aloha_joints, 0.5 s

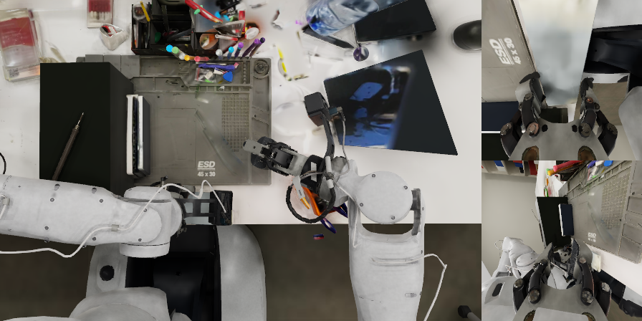R joints -101 -50 104 -107 15 10 69, 343 -229 175, 37 82 -44, -11 -43 -90, 34. L joints 20 -90 18 -90 29 6 -67, 217 -80 22, 0 -9 -100, -100 3 -1, 71. Camera 288 -202 861, 4 -1 -100, 1 -100 1
[0.356, -1.565, 0.316, -1.572, 0.515, 0.108, -1.174, 0.59, -1.761, -0.869, 1.808, -1.872, 0.269, 0.167, 1.204, 0.29]

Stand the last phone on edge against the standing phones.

[0.363, -1.518, 0.222, -1.604, 0.435, 0.225, -1.197, 0.44, -1.761, -0.869, 1.808, -1.872, 0.269, 0.167, 1.204, 0.29]
